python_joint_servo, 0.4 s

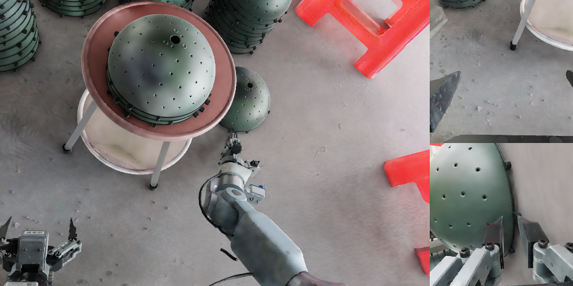R joints -57 81 5 49 130 29 -21, 538 -294 18, 83 -34 -44, -41 16 -90, 17. L joints 114 -74 -30 -122 -12 15 -2, 303 216 215, 80 -11 -59, -12 -99 2, 101. Camera 163 179 1028, 30 -36 -88, -15 -93 33
right.servo_j([-0.987, 1.410, 0.084, 0.859, 2.261, 0.502, -0.360])
right.gripper.move(0.017)
left.servo_j([1.990, -1.295, -0.522, -2.137, -0.209, 0.264, -0.038])
left.gripper.move(0.101)

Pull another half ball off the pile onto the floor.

right.servo_j([-1.009, 1.404, 0.078, 0.891, 2.262, 0.515, -0.362])
